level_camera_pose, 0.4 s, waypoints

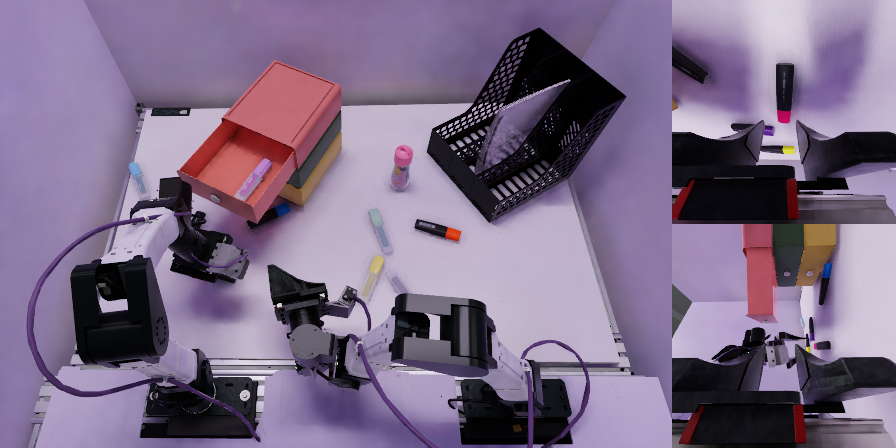R -125 836 376, -20 0 98, -1 100 0, 46. L -303 918 447, 21 97 10, -30 16 -94, 50. Camera 972, -1 86 50, 100 1 0
R469709344480500598499600500046 L424730362521597510470516406050

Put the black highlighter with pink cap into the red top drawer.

L425732364521597513469519407050
